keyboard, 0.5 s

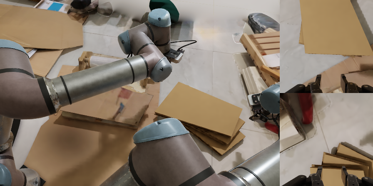R 488 730 343, -5 100 7, -52 3 -85, 40. L 106 709 533, 13 99 -7, -59 2 -81, 40. Camera 900, 0 85 53, 100 0 0

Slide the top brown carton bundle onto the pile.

R> a10 f74 s12 e1 L> d14 f77 s20 e1
